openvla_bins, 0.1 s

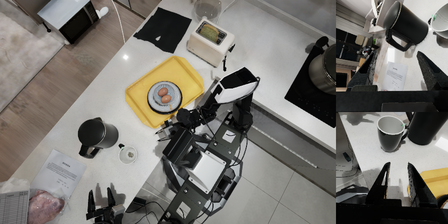R -41 113 765, -85 40 34, -40 -91 8, 28. L -263 307 631, -32 -84 44, 59 19 78, 67. Camera 911, 0 -22 -98

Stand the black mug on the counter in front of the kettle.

128 128 128 128 128 128 71 128 128 128 128 128 128 172
